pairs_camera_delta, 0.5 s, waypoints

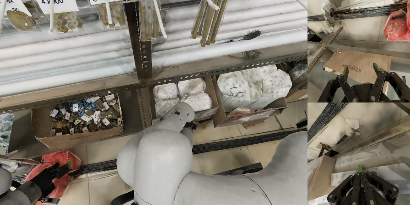R 188 103 960, 23 -23 95, -96 -23 18, 0. L -455 308 834, 27 -31 91, -91 22 35, 88. Camera 1002, 0 -44 -90

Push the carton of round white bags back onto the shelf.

R: position x=-2 y=-12 z=+7 rotation rx=+0.3 ry=-0.1 rz=-0.2 | L: position x=+0 y=+0 z=+0 rotation rx=-0.1 ry=+0.1 rz=+0.0
